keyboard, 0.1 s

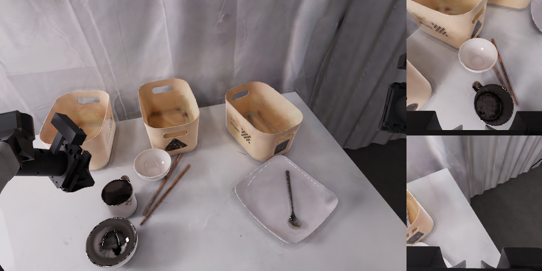R 428 445 455, 20 67 71, 96 1 -27, 21. L -293 562 393, 49 71 50, 72 0 -70, 32. Camera 703, 0 72 70, 100 0 0

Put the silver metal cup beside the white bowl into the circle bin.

L> d8 f6 w8 x1
